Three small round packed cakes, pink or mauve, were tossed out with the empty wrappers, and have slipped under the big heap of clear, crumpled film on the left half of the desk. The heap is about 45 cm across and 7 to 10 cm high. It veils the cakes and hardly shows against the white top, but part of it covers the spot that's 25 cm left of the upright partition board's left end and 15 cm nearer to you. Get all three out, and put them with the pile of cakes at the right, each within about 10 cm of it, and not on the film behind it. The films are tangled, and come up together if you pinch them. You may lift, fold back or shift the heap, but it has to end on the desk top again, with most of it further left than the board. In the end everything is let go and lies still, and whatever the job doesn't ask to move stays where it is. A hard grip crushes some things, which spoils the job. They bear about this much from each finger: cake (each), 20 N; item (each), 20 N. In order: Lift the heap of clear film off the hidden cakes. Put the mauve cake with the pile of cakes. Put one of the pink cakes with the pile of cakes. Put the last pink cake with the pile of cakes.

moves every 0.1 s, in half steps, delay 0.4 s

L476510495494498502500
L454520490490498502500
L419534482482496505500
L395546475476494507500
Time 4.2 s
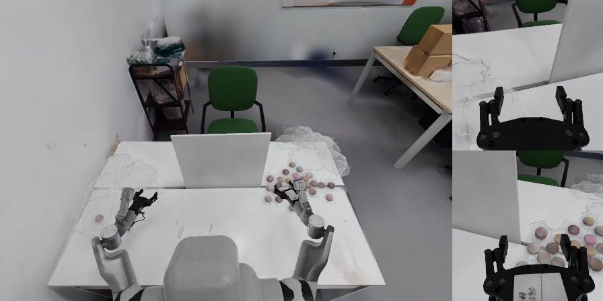C548 R568723392474528592596498528071e563749269 L405725388526529592596498474070e412748266

L381548473474494509500
L381550473472494509500
L379550471474496509500
L379550471476498507500
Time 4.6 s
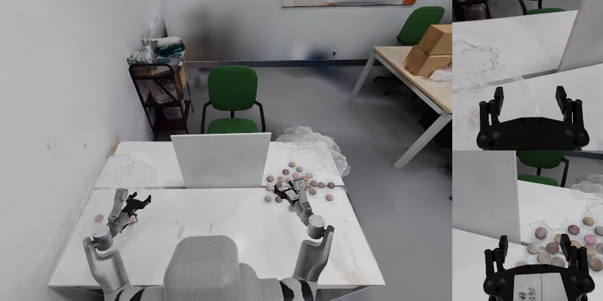C548 R568723392474528592596498528071e563749269 L394730385524538589597498475070e405745265

L377552471476498507500
L379552471476500507500
L391548473480500505500e436432497
L403544476482502505500e444434500
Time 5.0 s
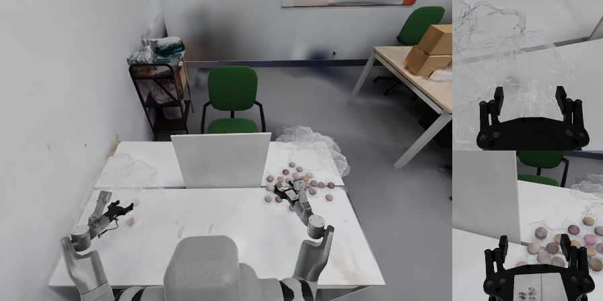C548 R568723392474528592596498528071e563749269 L370740380519555581597499478070e389736262

L431536479484502505500
L457522488490500500500
L482508497
L494502500e494490496
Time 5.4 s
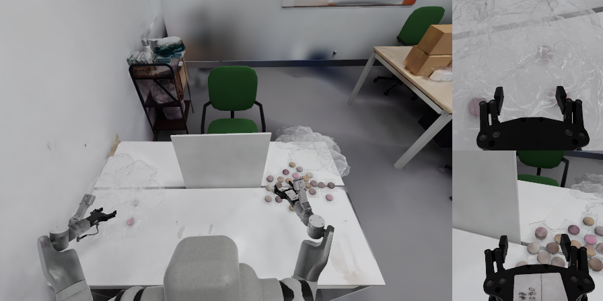C548 R568723392474528592596498528071e563749269 L350748376517565574597500477070e378726262

Le496492494
L498504498
hold
hold
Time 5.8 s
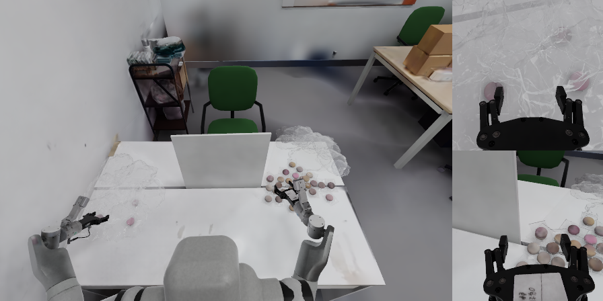C548 R568723392474528592596498528071e563749269 L340754373517571569597500477070e373719263

hold
L506502498
L510504498
L510504500
L510504500
L512504499e497494486
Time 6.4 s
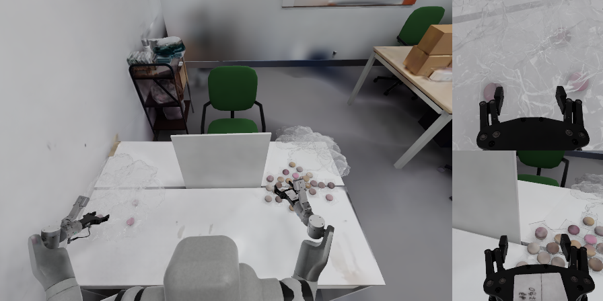C548 R568723392474528592596498528071e563749269 L340754373517571569597500476070e372719263

L510502498e495490484
L508506496
L512504497
L510502500
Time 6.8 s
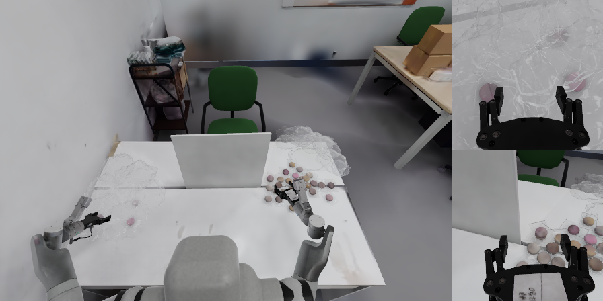C548 R568723392474528592596498528071e563749269 L342755373517571569597500476070e373719262

L506508500
L502512500
L502514500
L500514500
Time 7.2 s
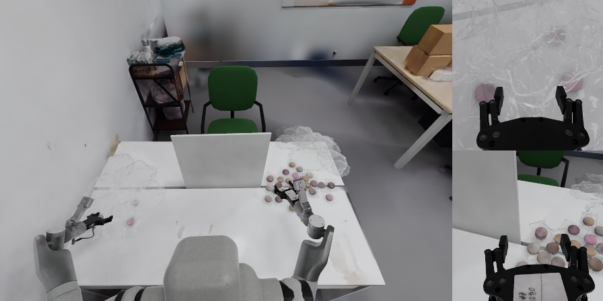C548 R568723392474528592596498528071e563749269 L344755373517571568597500476070e373719260

L500514500
L500512500e498496494
L500512500e498496494
L500516498
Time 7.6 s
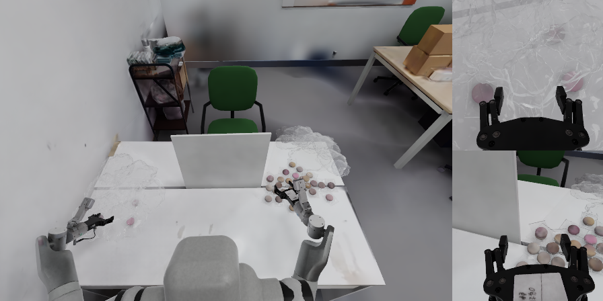C548 R568723392474528592596498528071e563749269 L344757372517571568597500476070e373719260

L502516500
L502516500
L500514500
L500514500
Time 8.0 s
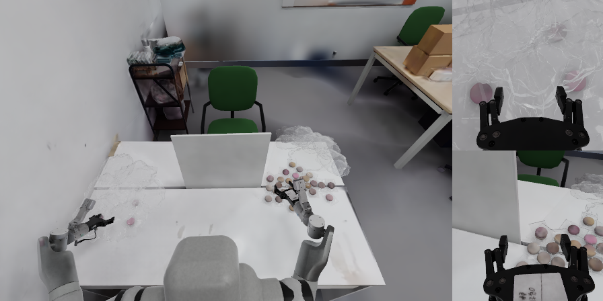C548 R568723392474528592596498528071e563749269 L344760373517571569597500476070e373719259

L500514500
L500516500
L500518500
L500518498
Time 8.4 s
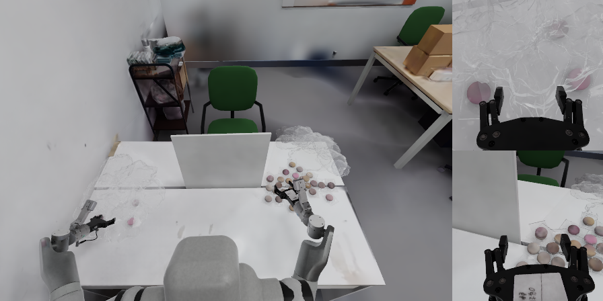C548 R568723392474528592596498528071e563749269 L344762372517571569597500476070e373720259

L500518498
L500520498
L500522496
L498524494
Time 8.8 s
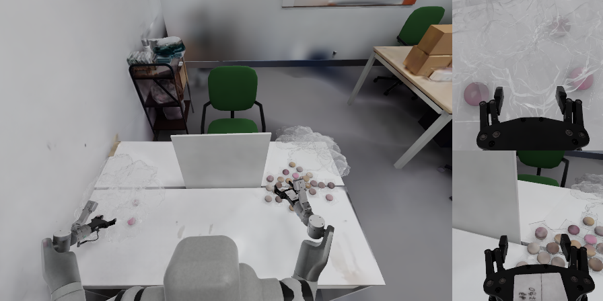C548 R568723392474528592596498528071e563749269 L344765373517571569597500476070e374721260

L498526494
L498528494
L498530492
L498530490
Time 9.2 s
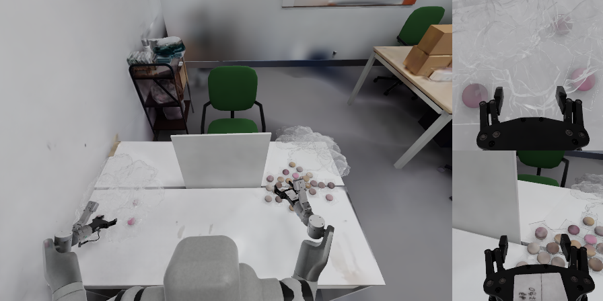C548 R568723392474528592596498528071e563749269 L344766373517570570597500475070e374721260

L500500500500500500500
L500500500
hold
L500506498
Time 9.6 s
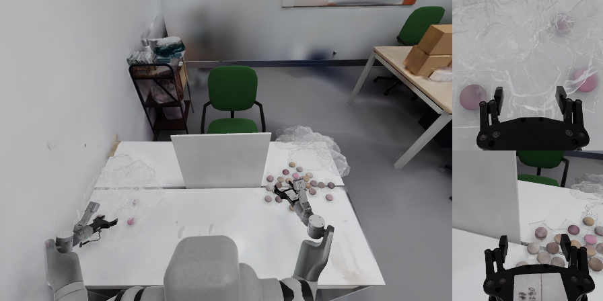C548 R568723392474528592596498528071e563749269 L345768374517569570597501475070e375722260

L500508498498500500491
L500510498498500500491
L502514496498500498485
L504516496498500498489
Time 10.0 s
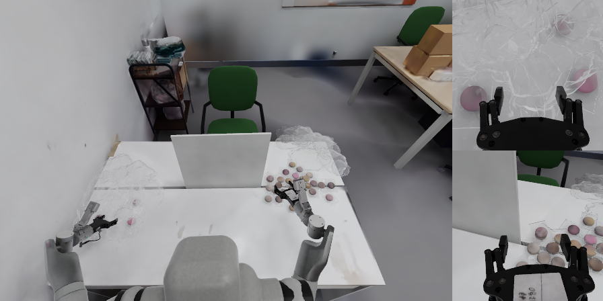C548 R568723392474528592596498528071e563749269 L345767374517569570597501475070e375722261

L506518496498500498484
L508520494498500498489
L510520494498500496485
L510522494496500496489
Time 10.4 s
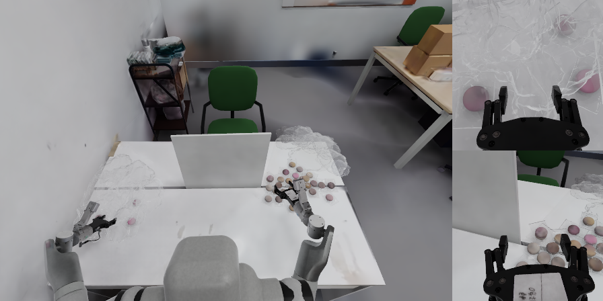C548 R568723392474528592596498528071e563749269 L344767375517569571597502475057e375722261

L510524492496500496484
L510524492496502496488
L512526491496502496484
L512526491496500496488
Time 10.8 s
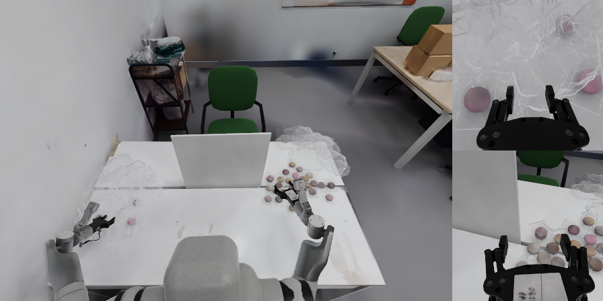C548 R568723392474528592596498528071e563749269 L343768375516568572597503476040e375722261

L512528489496500496483
L512528489494500496485
L512530489494500496477
L512532489494502496478
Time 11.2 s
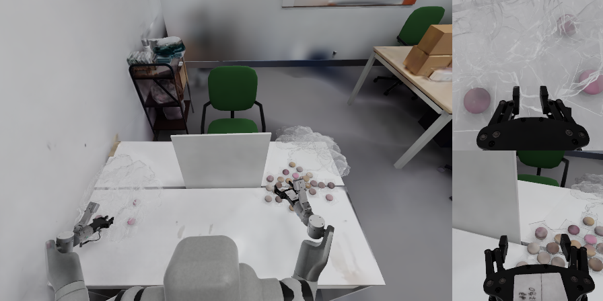C548 R568723392474528592596498528071e563749269 L343769375516568572597503476026e375723261

L511530487494502496479
L513528487494500496480
L513528485494500496490
L513528485494500496490
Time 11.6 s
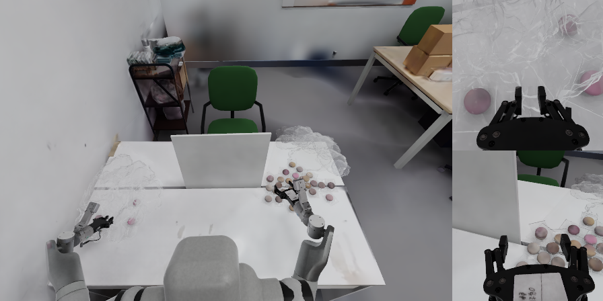C548 R568723392474528592596498528071e563749269 L343769376516567572597503476021e376723261

L513526485494502496490
L513526485492502494490
L513528485492502494490
L513528485494500496490
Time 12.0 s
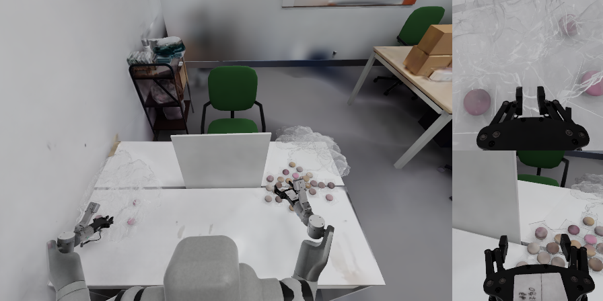C548 R568723392474528592596498528071e563749269 L343769376515567573597504476019e376723261

L513528485494500496490
L513528485494500496490
L511526485492502494490
L511526485492502494490
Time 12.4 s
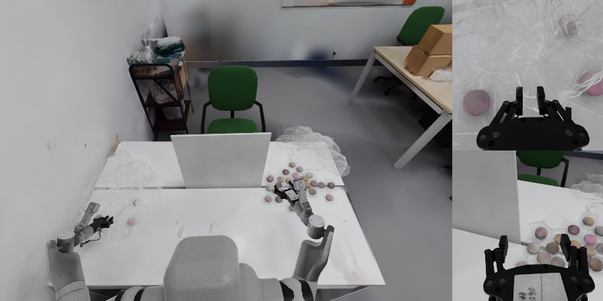C548 R568723392474528592596498528071e563749269 L343769376516567572597504476018e375723262

L511528485494500496490
L513528485494500496490
L513528485494500496490
L511526485494500496490
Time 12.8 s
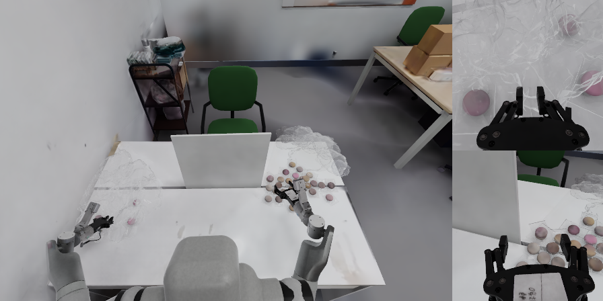C548 R568723392474528592596498528071e563749269 L343769376516567572597503476018e376723261

L511526485494500496490
L511526485494500496490
L511526485492500496490
L511526485492502494490
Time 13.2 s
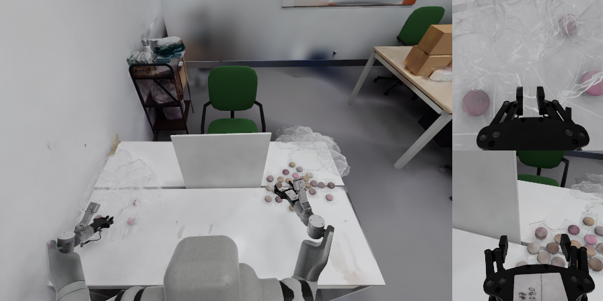C548 R568723392474528592596498528071e563749269 L343769376516567572597504476018e376723261

L511526485494502496490
L511528485494500496490
L511528485494500496490
L511528485494500496490
L511526485494500496490
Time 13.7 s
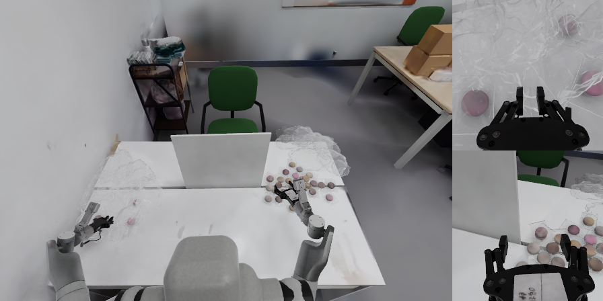C548 R568723392474528592596498528071e563749269 L343769376516567572597503476018e376723262

L511526485494500496490
L511526485494500496490
L511526485492500496490
L511526485492500496490
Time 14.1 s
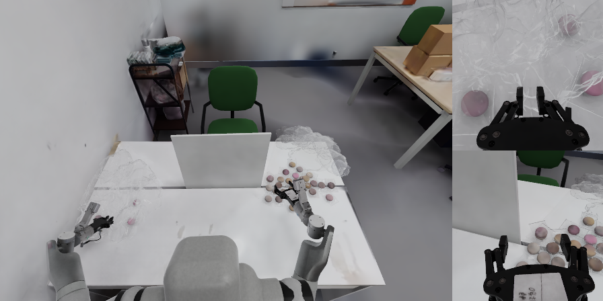C548 R568723392474528592596498528071e563749269 L343769376516567572597504476018e376723261

L511526485494502496490
L511526485494502496490
L511528485494500496490
L511528485492500496490
L511526485492500496490
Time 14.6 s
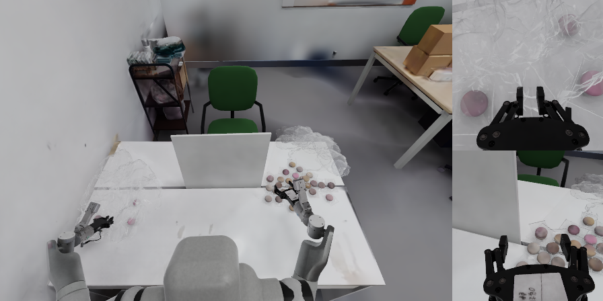C548 R568723392474528592596498528071e563749269 L343769376516567572597504476017e376723261

L511526485494500496490
L511526485494502496490
L511526485494502496490
L506500494498498494490
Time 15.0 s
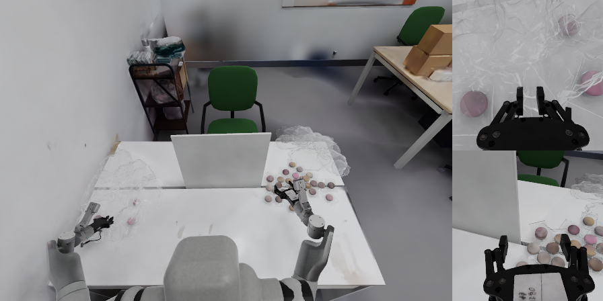C548 R568723392474528592596498528071e563749269 L343769376516567572597504476017e376723261

L498472500500494492490
L492440510506492492490
L487416523512492493490
L489394532518488495490
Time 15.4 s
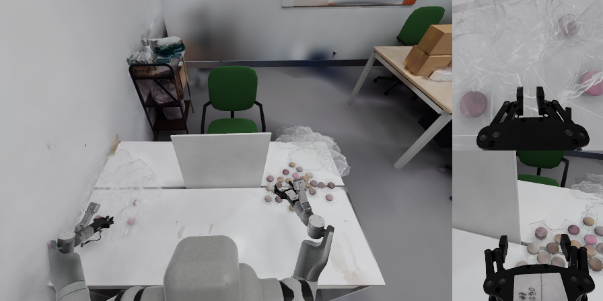C548 R568723392474528592596498528071e563749269 L343769376516567572597503476017e376723261

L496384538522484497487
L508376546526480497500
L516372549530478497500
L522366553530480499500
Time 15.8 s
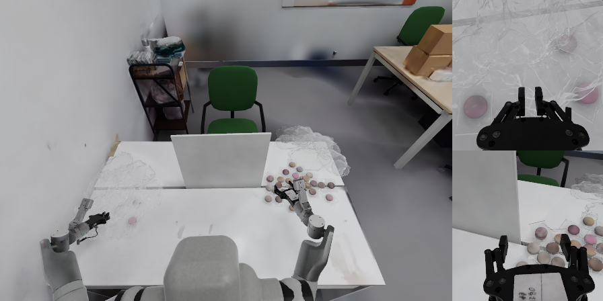C548 R568723392474528592596498528071e563749269 L341757378515563576598499482007e375723262

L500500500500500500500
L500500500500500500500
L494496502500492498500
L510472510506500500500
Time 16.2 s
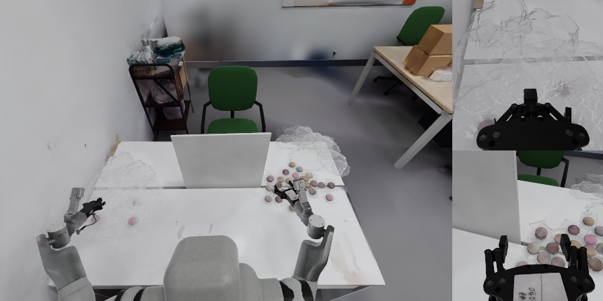C548 R568723392474528592596498528071e563749269 L342733387503549587600499497000e378727265

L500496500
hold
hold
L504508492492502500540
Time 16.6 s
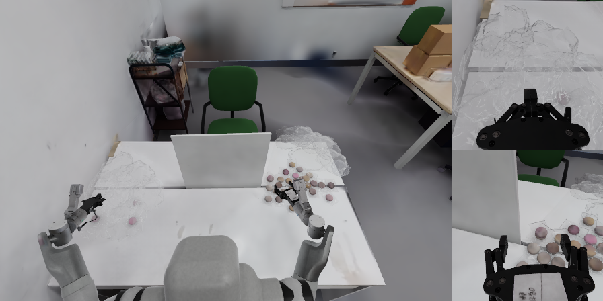C548 R568723392474528592596498528071e563749269 L343731388501547588600499499000e379728267

L503520482484506501540
L505538468474512503540
L502552458464514504536
L502560456458514506523
L500564458458516508511
L501566466462514508505
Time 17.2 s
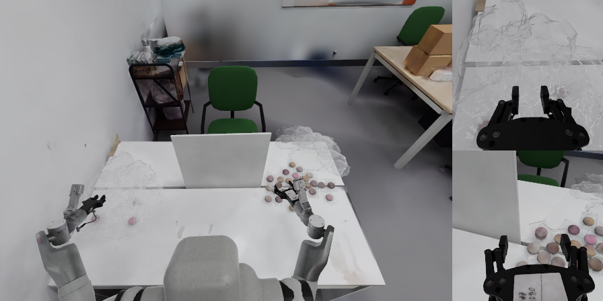C548 R568723392474528592596498528071e563749269 L343733386504554584600499496035e377725266

L497562472466510507500
L499546482474508505500
L498528490484506503500
L500512494492502500500
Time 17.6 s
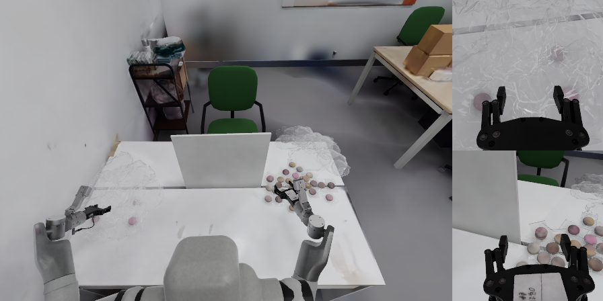C548 R568723392474528592596498528071e563749269 L345745378510575566599500485064e369713264

hold
hold
hold
hold
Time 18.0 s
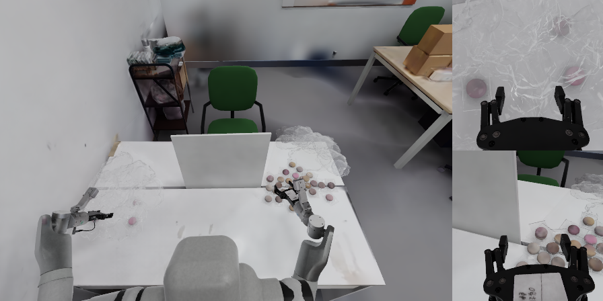C548 R568723392474528592596498528071e563749269 L344753374511584553598500480067e365706267

L502504500
L500510502
L500514502
L500516500
L500516500
L498516498
L498516498
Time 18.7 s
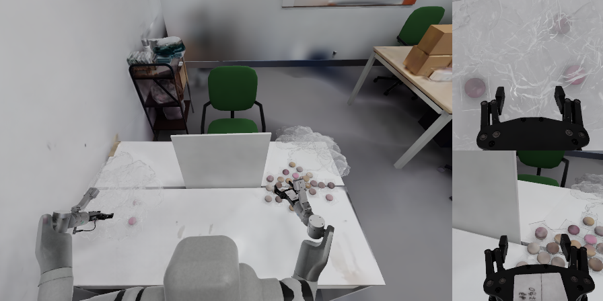C548 R568723392474528592596498528071e563749269 L344754374511585552598500480067e365706267

L498516500
L498518498
L498516500
L498516500
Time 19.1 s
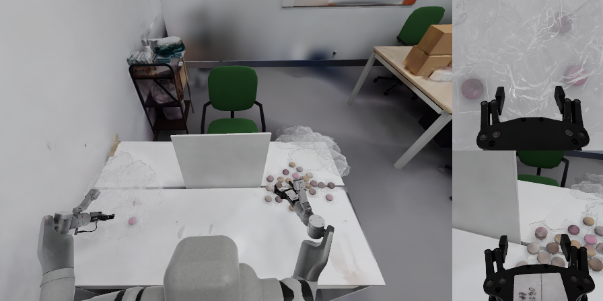C548 R568723392474528592596498528071e563749269 L345757374511585552598499480067e366707267

L498516500
L498516500
L498516500e500496496
L498516500e498496496
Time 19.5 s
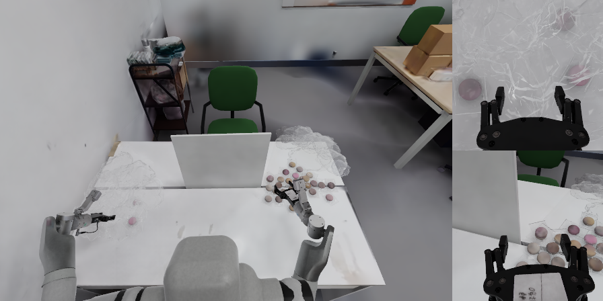C548 R568723392474528592596498528071e563749269 L345759374511585552598499480067e366708267

L496518496
L498518496
L500518498
L500518498
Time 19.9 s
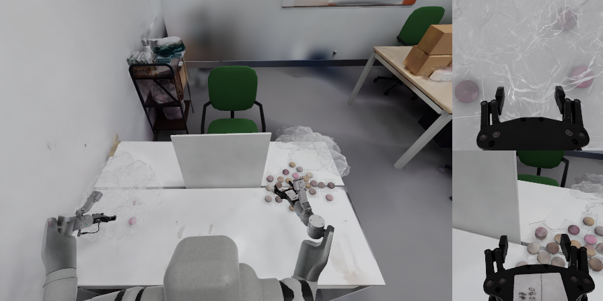C548 R568723392474528592596498528071e563749269 L345762375511584553598499480067e366709267

L498518498
L498518498
L500520498
L500522496
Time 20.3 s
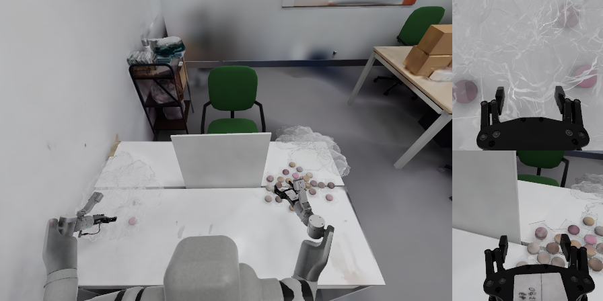C548 R568723392474528592596498528071e563749269 L345764374511584552598500480067e367709267

L500522496
L500524494
L500526494
L500528492
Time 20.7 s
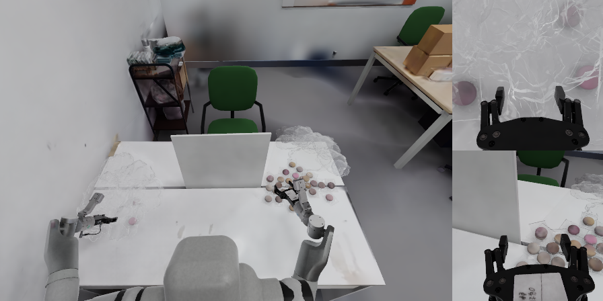C548 R568723392474528592596498528071e563749269 L344766375511584553598500480067e367710267

L500532490
L500534490
L500500500500500500500
L500500500
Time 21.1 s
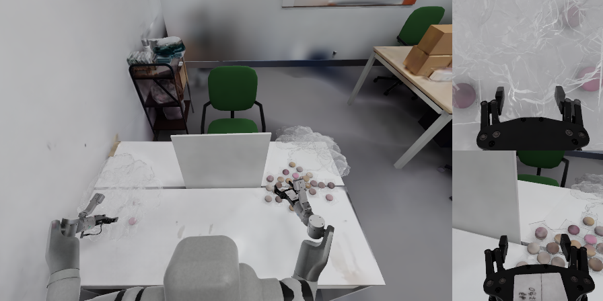C548 R568723392474528592596498528071e563749269 L344768376511584554598500479067e368711268

L500504498
L500508498
L500512496500500500493
L500514496500500500493
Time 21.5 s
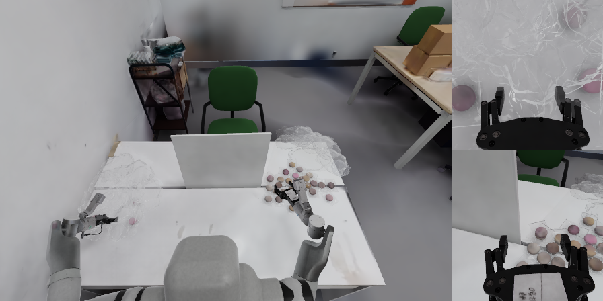C548 R568723392474528592596498528071e563749269 L344768376511583554598501479067e368712268

L502518496498500500487
L504520494498500498490
L506520494498500498485
L508522494496500498489
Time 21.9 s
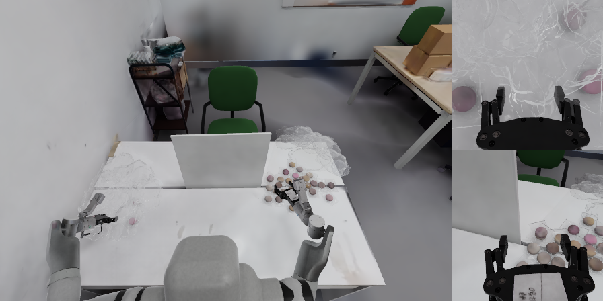C548 R568723392474528592596498528071e563749269 L344768377511583555598501479064e368712268

L510524492496500496484
L510526492496500496488
L512528489496500496484
L514530489496502496488
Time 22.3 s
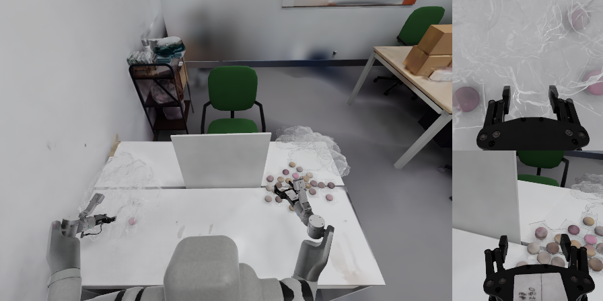C548 R568723392474528592596498528071e563749269 L343769377510583556598502479051e368712268

L516532489496502496483
L515532487494500496488
L513534487494500496484
L513534485494500496487
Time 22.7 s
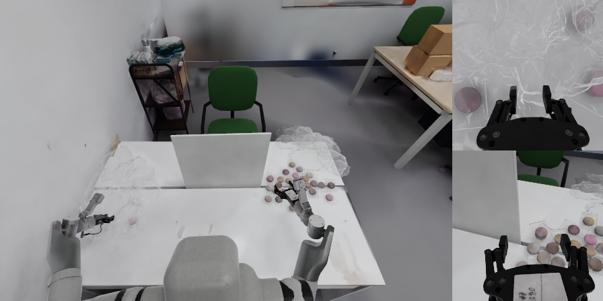C548 R568723392474528592596498528071e563749269 L342769378509582556598503480032e368712268

L513536485494500496479
L513538485494502496480
L515536483494502494481
L515534483494500494482
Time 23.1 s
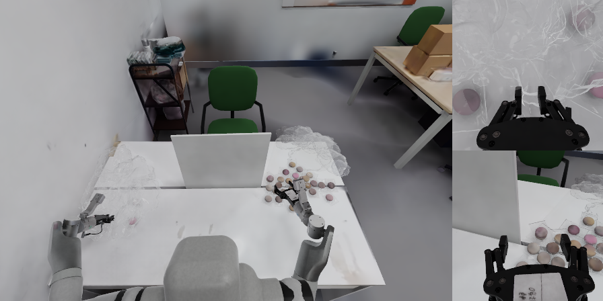C548 R568723392474528592596498528071e563749269 L342770378509582556598503480021e368713269

L515532483492500494490
L515532481492500494490
L515532481492500494490
L517532481494500496490
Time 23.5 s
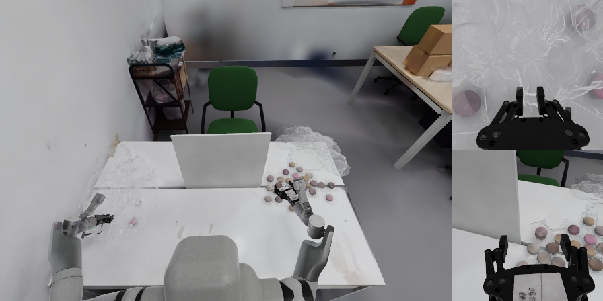C548 R568723392474528592596498528071e563749269 L342771378509582557598504479018e369713269

L517532481494502496490
L517532481492502494490
L515532481492500494490
L515532481492500494490
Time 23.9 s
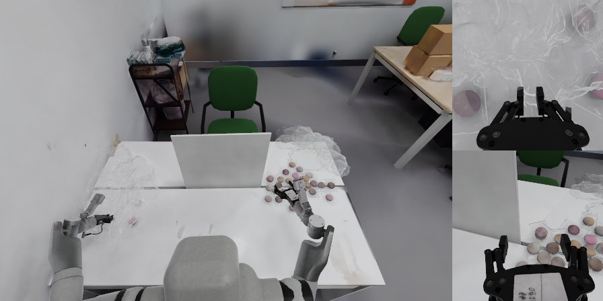C548 R568723392474528592596498528071e563749269 L342771378509582557598504480016e369713269

L517532481492500494490
L515532481492500494490
L515532481492502494490
L515532481492502494490
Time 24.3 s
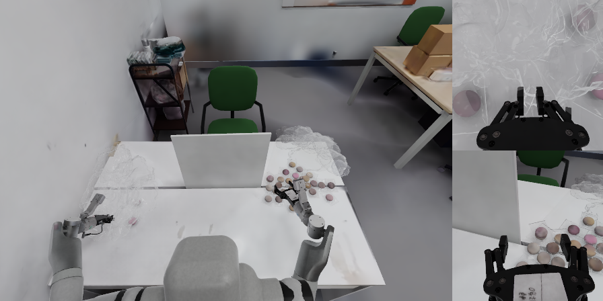C548 R568723392474528592596498528071e563749269 L342771378509582557598504480016e369714269

L515532481492500496490
L515532481492500496490
L515532481494500494490
L515532481494500494490
L515532481492502494490
L515532481492502496490
